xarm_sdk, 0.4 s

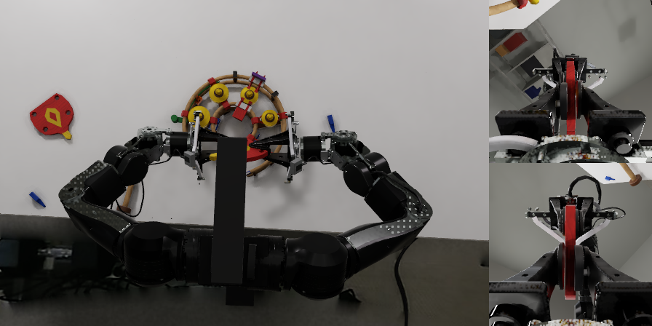R 248 -21 215, -7 100 -4, -83 -7 -55, 10. L 254 25 198, 7 -100 5, 83 9 55, 10. Camera 10 -17 1560, 15 1 -99, 7 -100 0
right.set_servo_cartesian([247.5, -21.0, 214.8, -93.7, 56.7, 0.7])
right.set_gripper_position(101)
left.set_servo_cartesian([254.0, 25.5, 198.4, 84.3, 56.5, -0.7])
left.set_gripper_position(101)

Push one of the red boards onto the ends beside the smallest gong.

right.set_servo_cartesian([247.5, -20.8, 214.9, -93.9, 56.7, 0.4])
right.set_gripper_position(0)
left.set_servo_cartesian([253.5, 25.4, 197.5, 84.8, 56.3, -0.5])
left.set_gripper_position(260)
